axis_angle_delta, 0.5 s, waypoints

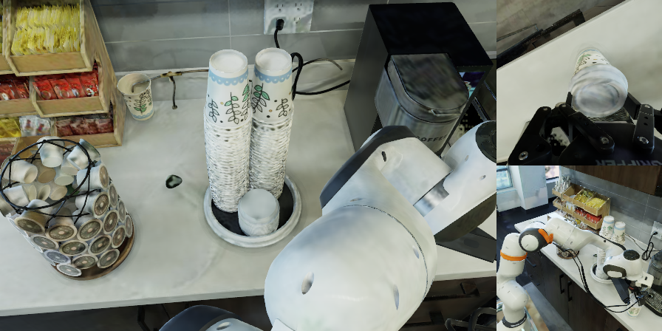R 582 -341 131, 26 -8 -96, 33 94 1, 78. Camera 147 -7 850, 60 3 -80, 4 -100 -1

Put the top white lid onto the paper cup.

position: -0.1 -0.1 -0.2; rotation: -0.59 -0.72 -0.37 1.2; gripper: 3.8
